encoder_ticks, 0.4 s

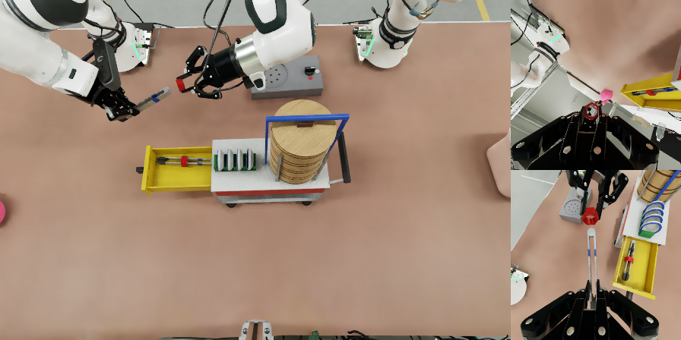R joints 0 -15 15 -136 29 117 -110, 408 -318 284, -13 34 -93, 94 35 0, 16. L joints -39 22 -26 -105 -109 164 -86, 353 -175 318, 8 -91 -42, 81 30 -50, 32. Camera 829 27 933, -35 -2 -94, 0 100 -2
2050,1873,2217,499,2380,3374,802,16,1601,2299,1747,856,810,3918,1075,32

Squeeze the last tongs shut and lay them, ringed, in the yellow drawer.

2050,1880,2217,506,2378,3371,801,0,1602,2299,1747,856,812,3916,1072,0
